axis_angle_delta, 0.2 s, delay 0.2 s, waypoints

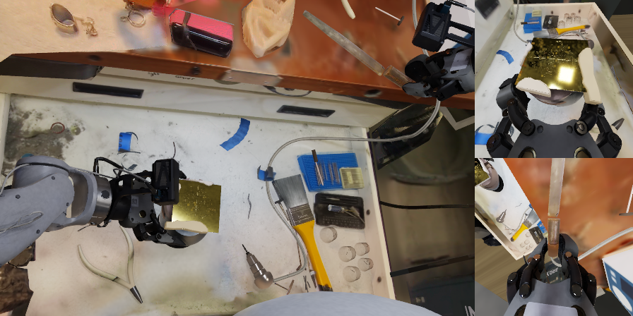R 471 -295 318, 18 34 -93, 88 -47 0, 21. L 303 36 70, 1 -94 -34, -100 -2 0, 108. Camera 121 212 853, 33 -32 -89, -5 -94 33

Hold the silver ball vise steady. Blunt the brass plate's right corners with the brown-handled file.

right position: -1.0 0.1 2.0; rotation: -0.77 0.49 -0.41 0.4; gripper: 0.0
left position: 0.0 0.0 0.0; rotation: -0.78 -0.61 -0.10 0.3; gripper: 6.7
